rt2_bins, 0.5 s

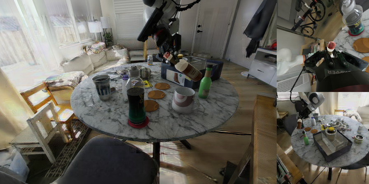R 469 123 223, -67 49 -56, 66 4 -75, 25. Camera 259 574 352, 59 -65 -47, -76 -65 -5

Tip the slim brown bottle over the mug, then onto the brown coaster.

0 159 147 127 177 75 134 254
